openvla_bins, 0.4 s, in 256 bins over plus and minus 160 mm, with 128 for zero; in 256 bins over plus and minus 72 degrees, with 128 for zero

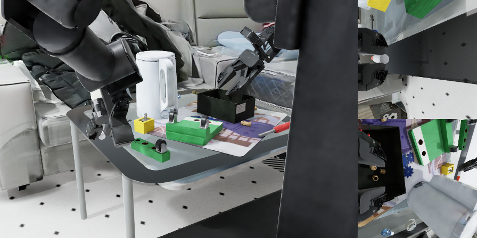R 162 -106 1197, -70 71 12, -46 -57 68, 43. L -229 45 991, -33 51 80, -88 15 -45, 15. Camera 387, 0 -94 -33

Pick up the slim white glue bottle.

105 99 93 127 120 122 136 132 86 114 126 138 127 0
